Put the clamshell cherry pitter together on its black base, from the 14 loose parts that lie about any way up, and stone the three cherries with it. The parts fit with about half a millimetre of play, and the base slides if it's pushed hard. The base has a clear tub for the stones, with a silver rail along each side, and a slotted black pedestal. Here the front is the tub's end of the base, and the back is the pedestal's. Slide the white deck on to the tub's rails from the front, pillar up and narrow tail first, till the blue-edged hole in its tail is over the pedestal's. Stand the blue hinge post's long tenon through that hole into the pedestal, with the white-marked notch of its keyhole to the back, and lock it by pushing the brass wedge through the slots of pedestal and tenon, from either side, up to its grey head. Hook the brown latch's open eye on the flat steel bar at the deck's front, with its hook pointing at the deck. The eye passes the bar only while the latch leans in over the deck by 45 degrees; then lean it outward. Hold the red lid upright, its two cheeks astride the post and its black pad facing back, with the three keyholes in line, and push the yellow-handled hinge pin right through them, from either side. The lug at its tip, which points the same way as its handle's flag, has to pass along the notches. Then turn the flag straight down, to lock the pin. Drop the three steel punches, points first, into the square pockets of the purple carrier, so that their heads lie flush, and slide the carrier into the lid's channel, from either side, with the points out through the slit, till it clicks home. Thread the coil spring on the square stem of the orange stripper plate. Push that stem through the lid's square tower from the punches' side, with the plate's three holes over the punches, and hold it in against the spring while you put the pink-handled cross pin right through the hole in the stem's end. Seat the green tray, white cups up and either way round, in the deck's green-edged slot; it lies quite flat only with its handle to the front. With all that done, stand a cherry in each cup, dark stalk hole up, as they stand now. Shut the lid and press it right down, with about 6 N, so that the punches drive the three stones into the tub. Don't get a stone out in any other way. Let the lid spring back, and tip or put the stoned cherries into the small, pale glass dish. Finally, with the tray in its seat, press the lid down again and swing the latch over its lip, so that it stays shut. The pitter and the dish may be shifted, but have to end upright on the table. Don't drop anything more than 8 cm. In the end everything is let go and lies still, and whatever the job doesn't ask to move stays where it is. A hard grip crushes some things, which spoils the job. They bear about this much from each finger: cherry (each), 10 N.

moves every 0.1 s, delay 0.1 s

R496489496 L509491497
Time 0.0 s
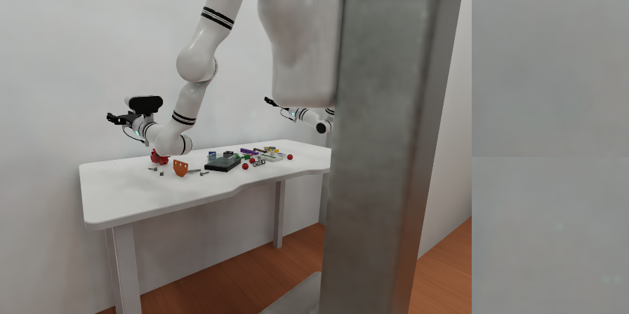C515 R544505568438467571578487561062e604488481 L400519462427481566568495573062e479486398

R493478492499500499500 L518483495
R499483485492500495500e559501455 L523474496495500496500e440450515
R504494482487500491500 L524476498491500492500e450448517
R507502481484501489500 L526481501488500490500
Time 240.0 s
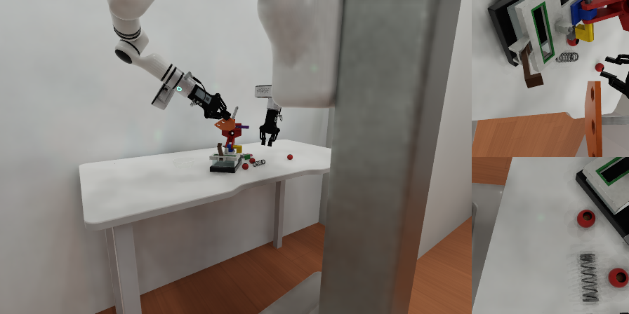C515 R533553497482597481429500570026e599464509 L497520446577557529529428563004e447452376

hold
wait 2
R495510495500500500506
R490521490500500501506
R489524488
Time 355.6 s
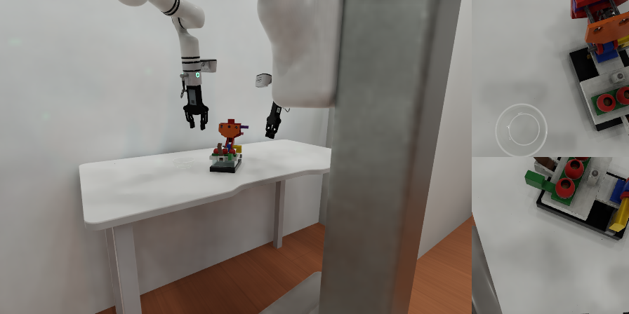C515 R537543491479598493474501597033e601446517 L470529465503597524590508457037e445439398

R516498517 L518491516504497498500
R515499517 L517491516504496498500
R518498522 L522488520504493497500
R523498529 L527485525505494496500
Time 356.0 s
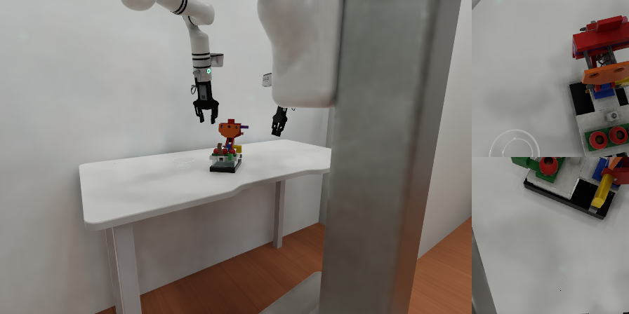C515 R544542499479598493474501596033e609442517 L478525473504595530594506467037e446440403

R515499519 L518490516504496498500
R508501515 L517491514504497498500
R505502513 L517491515503495497500
R505502514 L518490516503496497500
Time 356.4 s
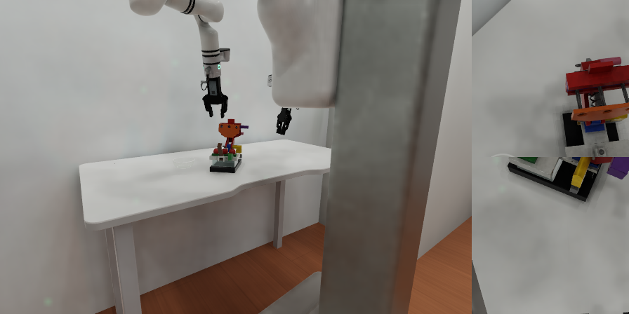C515 R548542505479598493474501597033e614439516 L485521479505594535596504474037e448440408

R504502510 L514493513503497498500
R503501508 L510494510503497499500
R502501504 L509495507502498499500
L508495507501499499500
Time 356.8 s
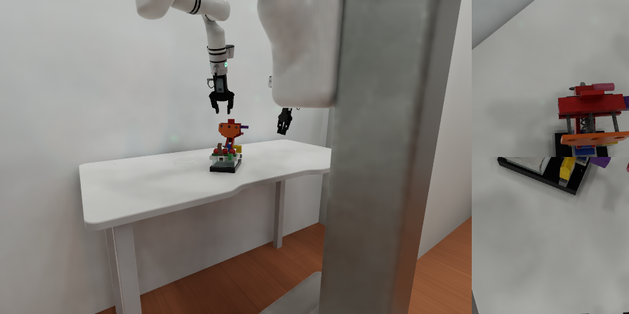C515 R550542509480598494475501597033e616439516 L490518484506592539598502480037e449441412

L507496506501499499500
L506497505501498499500
L505497505
L506496506501499499500
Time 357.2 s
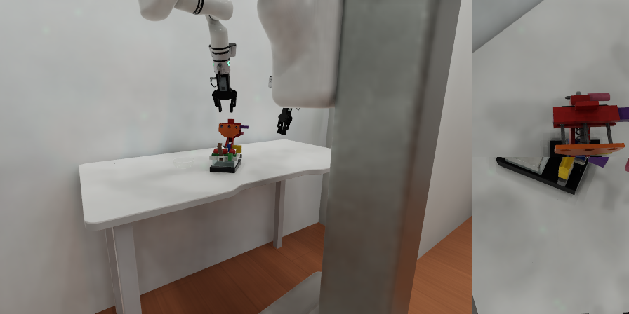C515 R550542509480598494475501597033e616439516 L492517486506591540598501482037e450441414

L505497505
L502499502
hold
hold
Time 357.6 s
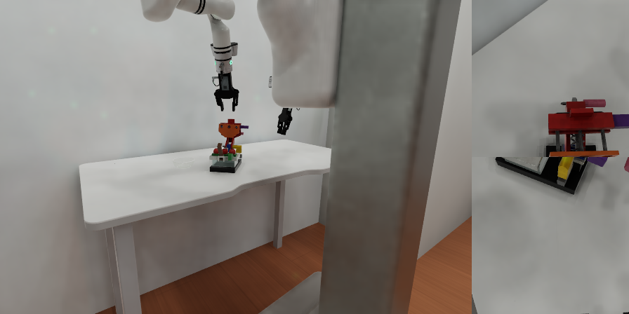C515 R550543509479598494475501597033e616439516 L494516487507591541598500483037e451442416

hold
L502502512
L504504523
L508507530
L508508529
L507505519
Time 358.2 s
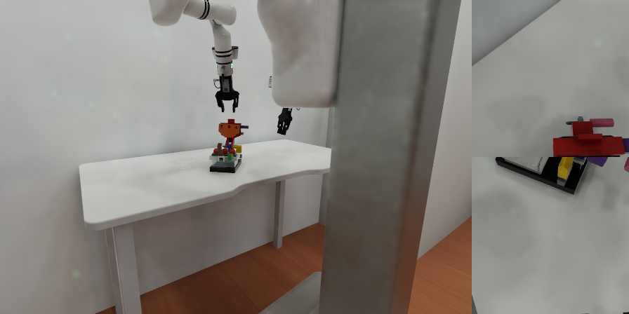C515 R550543509479598494475501597033e616439516 L494518496506591541599501483037e455443421

L506509512
L504514509
L503511506
L503509505
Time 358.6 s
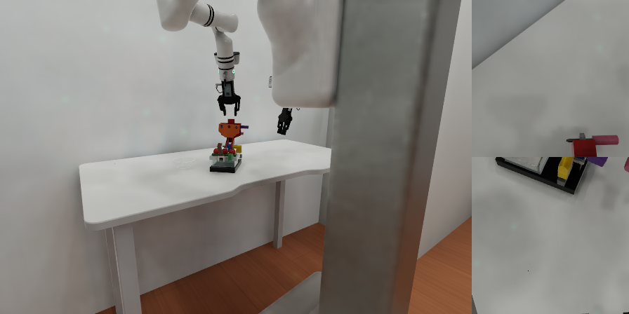C515 R550543509479598494475501597033e616439516 L496522502507591541599500483037e459445425

L502509504
L502509503
L501507502
L501507502
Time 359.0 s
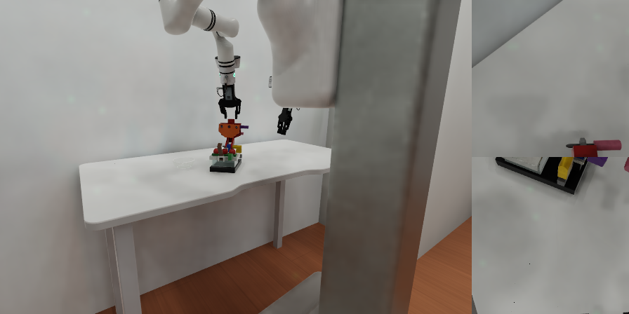C515 R550543509479598494475501597033e616439516 L496525503507591541598500483037e460447426

L501507502
L501506502
L500505501
L500504501
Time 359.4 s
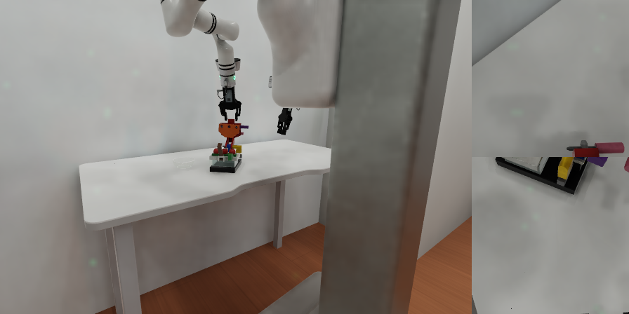C515 R550543509479598494475501597033e616439516 L496527505507591541598500483037e461448427

L500504500501500500495
L501503500501500500495
L501502499500500500479
L501501499500500500482
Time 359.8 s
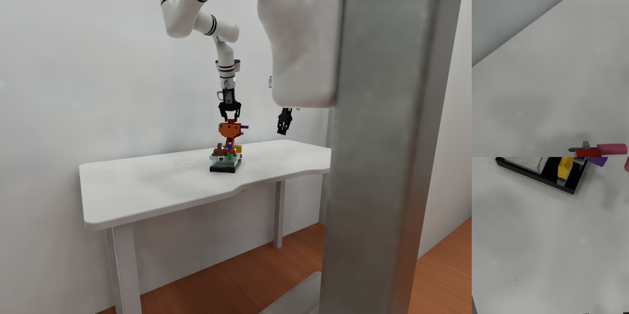C515 R550543509479598494475501597033e616439516 L496528505507591542599501483028e461449427

L501501499500500500488
L501501499500500500488
L500501500500500500488
hold
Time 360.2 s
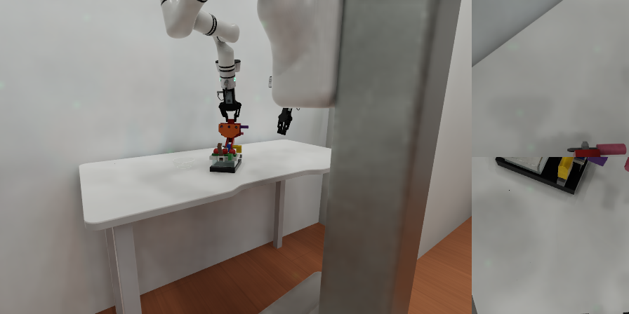C515 R550543509479598494475501597033e616439516 L496528505506591542599501483028e460449426

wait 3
L499497491502501499504
L498495483505503498500
L494494476507502498500
L492495473508499498500
L492498471508499498500
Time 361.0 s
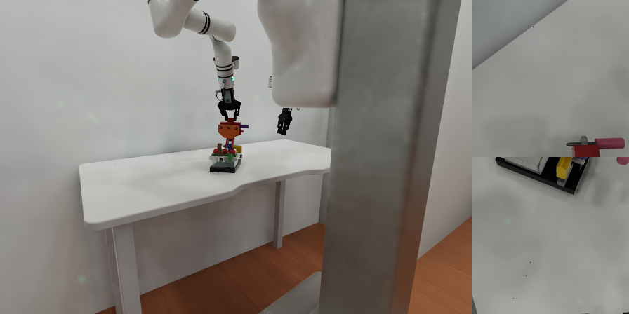C515 R550543509479598494475501597033e616439516 L496526497510586551598500481028e454452414

L492501470508500499500
L492505470507500499500
L492507471507500498500
L492511471507499498500
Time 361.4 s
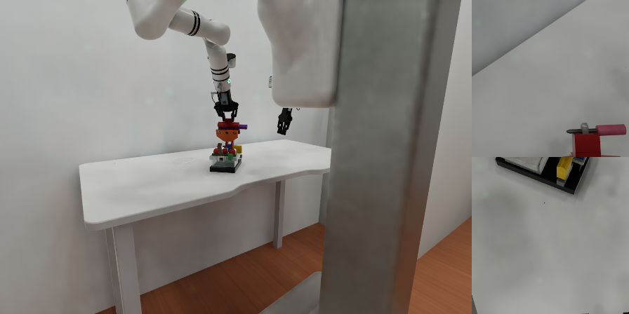C515 R550543509479598494475501597033e616439516 L493527486512578561598501480028e450457395

L493514471507499498500
L493517472507499498500
L493520473506499498500
L495518478504499498500e511505464
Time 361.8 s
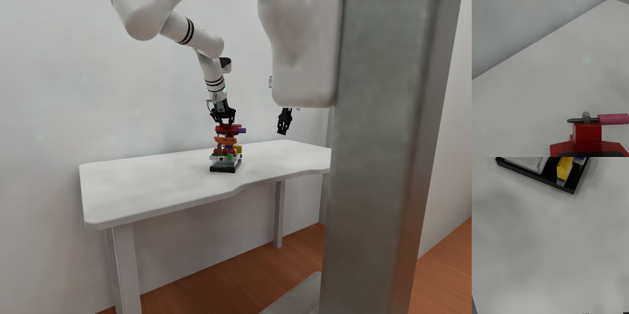C515 R550543509479598494475501597033e616439516 L492531478514571569598501480028e453462377

L496515484503498498500
L497509491503499499500
L498509492
L498508494501500500500
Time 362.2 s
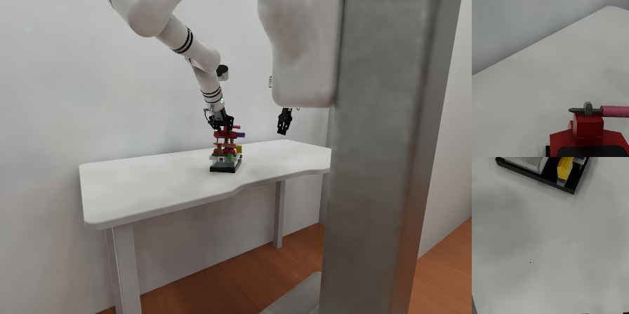C515 R550543509479598494475501597033e616439516 L491536473514566573598500481028e457464365

L498508494502500500500
L498509494
L498509494501499499500
L498508495
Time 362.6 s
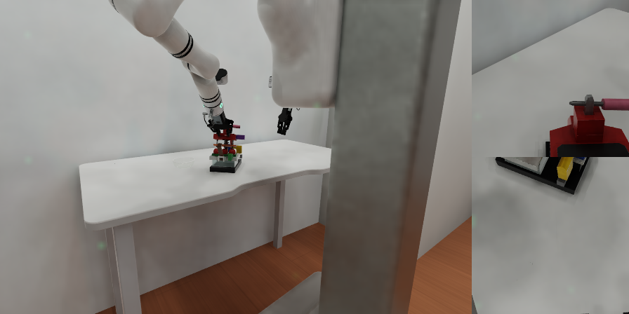C515 R550543509479598494475501597033e616439516 L490538471515564575598500481028e459465362

L498509494501500500500
L498508495502500500500
L498509494
L498510495501500500500
